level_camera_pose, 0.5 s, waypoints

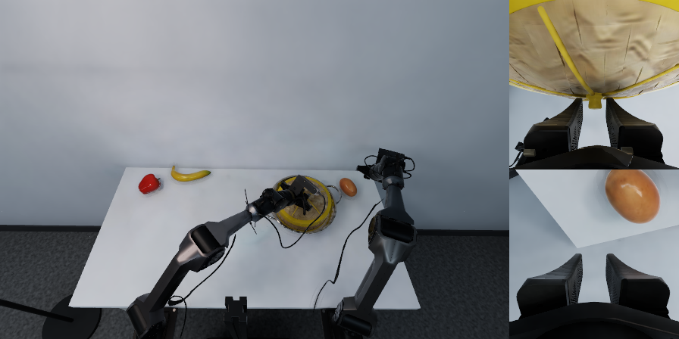R 491 797 607, 18 86 47, -93 0 36, 23. L 212 813 526, 62 59 51, -64 1 77, 24. Camera 951, 2 78 62, 100 -2 0
R623699402518586547407500536023 L553703382562559551436501577024

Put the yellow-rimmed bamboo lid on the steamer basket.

R623699402518586547407500536024 L551696380562559551436501577024
